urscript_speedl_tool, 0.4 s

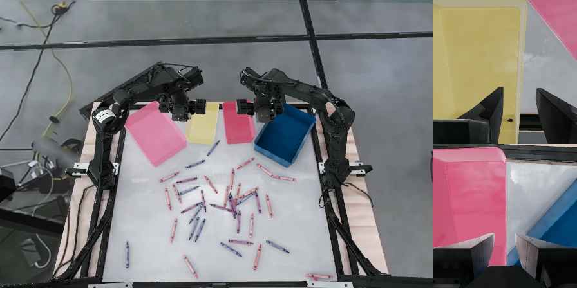R 166 928 560, -10 99 0, 99 10 7, 27. L -125 926 561, 10 99 -1, -99 10 11, 27. Camera 1036, 0 91 42, 100 0 0

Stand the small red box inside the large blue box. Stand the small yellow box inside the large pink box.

speedl(in_tool([0.021, -0.003, 0.021, -0.03, -0.02, -0.07]), a=5) # right
rq_move(173) # right
speedl(in_tool([-0.020, -0.004, 0.020, -0.03, 0.01, 0.03]), a=5) # left
rq_move(172) # left
